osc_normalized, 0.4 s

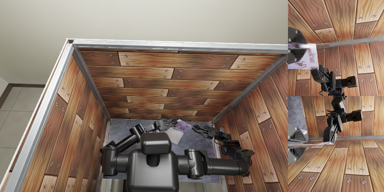R 320 -353 433, 35 93 -13, 93 -36 -1, 9. L 359 -211 451, 31 -95 -3, -94 -30 -16, 9. Camera -107 47 1630, 51 1 -86, 3 -100 1

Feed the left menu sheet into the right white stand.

[-0.002, 0.000, -0.014, -0.004, -0.007, 0.000, 1.00, 0.000, 0.004, -0.010, 0.000, 0.000, 0.000, 1.00]
